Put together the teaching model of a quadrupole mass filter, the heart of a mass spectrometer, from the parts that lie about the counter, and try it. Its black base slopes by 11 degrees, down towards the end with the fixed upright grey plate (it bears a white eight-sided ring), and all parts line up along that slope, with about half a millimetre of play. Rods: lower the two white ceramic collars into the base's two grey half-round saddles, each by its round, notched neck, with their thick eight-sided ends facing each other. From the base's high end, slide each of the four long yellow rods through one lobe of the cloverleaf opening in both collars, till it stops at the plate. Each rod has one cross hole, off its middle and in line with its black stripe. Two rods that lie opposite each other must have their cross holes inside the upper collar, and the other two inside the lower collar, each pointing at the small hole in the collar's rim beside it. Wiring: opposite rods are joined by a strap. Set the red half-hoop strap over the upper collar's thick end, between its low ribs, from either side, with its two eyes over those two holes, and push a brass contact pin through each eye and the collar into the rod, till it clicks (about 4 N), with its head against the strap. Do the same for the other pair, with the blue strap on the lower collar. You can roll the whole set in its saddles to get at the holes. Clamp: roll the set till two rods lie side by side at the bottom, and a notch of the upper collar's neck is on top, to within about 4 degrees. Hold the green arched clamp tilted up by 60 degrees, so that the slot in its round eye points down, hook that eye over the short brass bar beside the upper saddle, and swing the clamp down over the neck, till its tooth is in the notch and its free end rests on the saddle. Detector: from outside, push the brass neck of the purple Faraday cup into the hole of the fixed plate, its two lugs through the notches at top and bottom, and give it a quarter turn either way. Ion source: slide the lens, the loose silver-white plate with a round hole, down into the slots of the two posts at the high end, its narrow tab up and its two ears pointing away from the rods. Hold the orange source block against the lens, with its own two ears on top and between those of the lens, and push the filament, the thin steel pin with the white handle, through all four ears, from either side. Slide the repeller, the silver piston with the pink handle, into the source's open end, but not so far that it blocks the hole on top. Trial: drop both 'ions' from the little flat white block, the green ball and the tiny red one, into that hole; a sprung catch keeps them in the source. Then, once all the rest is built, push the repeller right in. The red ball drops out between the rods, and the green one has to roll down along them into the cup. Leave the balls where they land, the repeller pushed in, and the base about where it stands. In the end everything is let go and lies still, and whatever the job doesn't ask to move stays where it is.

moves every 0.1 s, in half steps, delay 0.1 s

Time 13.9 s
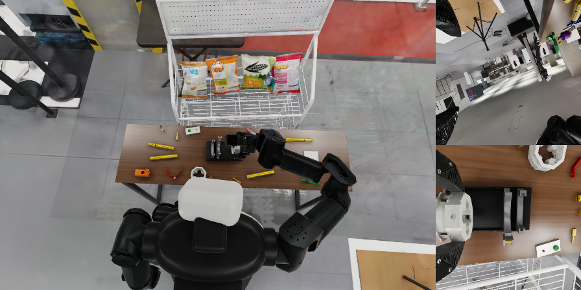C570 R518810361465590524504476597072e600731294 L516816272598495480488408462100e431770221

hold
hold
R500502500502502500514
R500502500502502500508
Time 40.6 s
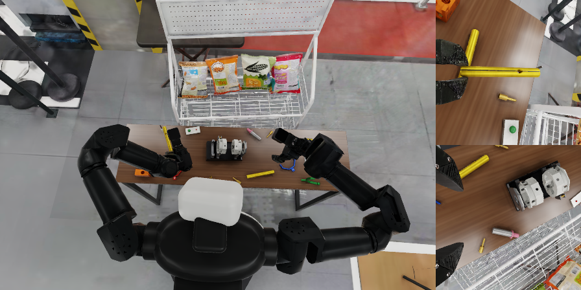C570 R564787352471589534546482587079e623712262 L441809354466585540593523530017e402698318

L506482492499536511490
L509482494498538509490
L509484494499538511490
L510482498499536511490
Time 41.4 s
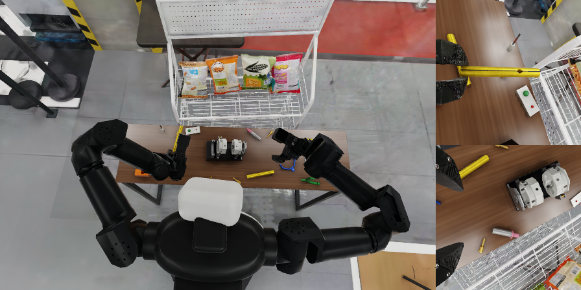C570 R564787352471589534546482587079e623712262 L445804352479583552590537478017e405683317

L513486503499536511490
L515488502499536511490
L517488504499536511490
L516490506499536511490e505480495
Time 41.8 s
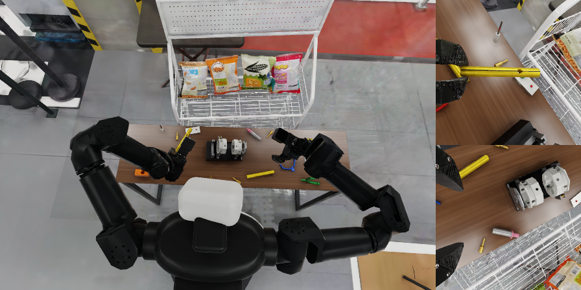C570 R564787352471589534546482587079e623712262 L449802352487583555578543454017e408676317

L518492508499538511490e500484494
L519492512498536509490
L520492514500536508490
L517494516501536510490
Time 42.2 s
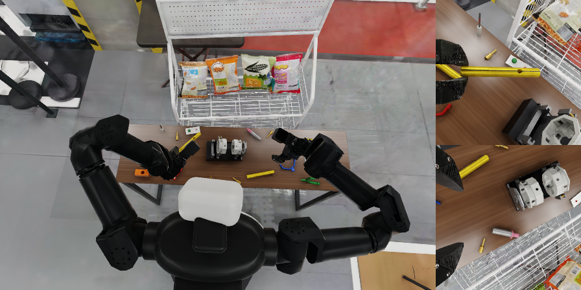C570 R564787352471589534546482587079e623712262 L453801353497583555559546434017e410672316

L514498515499536511490
L517498516499536511490e505490497
L517498516499536511490e500494498
L523498517498536509490
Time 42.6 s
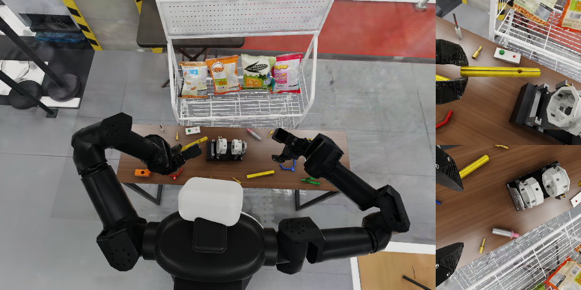C570 R564787352471589534546482587079e623712262 L456801355505584554535549420017e413669316

L521498519500536508490
L518500520500534508490
L512504515498528509490e498504500
L510502514500522508490e490508501
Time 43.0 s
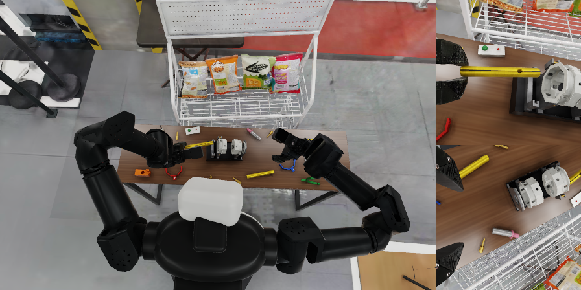C570 R564787352471589534546482587079e623712262 L460802358513586550511549413017e416667316

L515502511500516502490
L515502509499516502490
L511502510499516504490
L509502512499516504490
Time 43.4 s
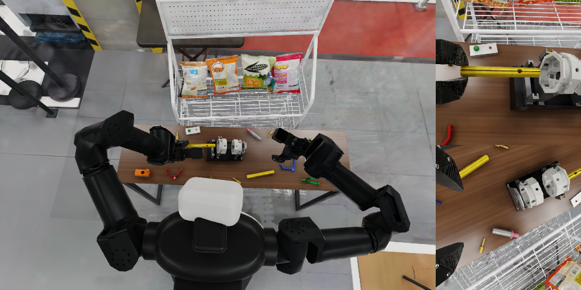C570 R564787352471589534546482587079e623712262 L462803360516587547497548412017e415668316

L507502511499512504490e492508502
L504500507e488508501
L506500500
hold
